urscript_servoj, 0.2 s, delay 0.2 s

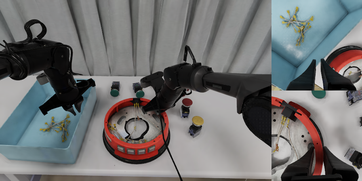R joints 24 124 -90 -1 42 -5, 452 -101 62, 32 12 -94, 47 -88 5, 18. L joints -19 111 -89 2 66 -62, 390 172 130, 15 0 -99, 65 -76 9, 9. Camera -2 -16 552, 75 0 -66, -1 -100 -1
servoj([0.4163, 2.1646, -1.5629, -0.0157, 0.7243, -0.0855]) # right
rq_move(210) # right
servoj([-0.3316, 1.9374, -1.5449, 0.0380, 1.1439, -1.0754]) # left
rq_move(232) # left

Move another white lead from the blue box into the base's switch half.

servoj([0.4129, 2.1727, -1.5626, -0.0090, 0.7360, -0.0678]) # right
rq_move(223) # right
servoj([-0.0671, 2.0370, -1.5994, 0.0563, 1.1347, -1.0155]) # left
rq_move(212) # left
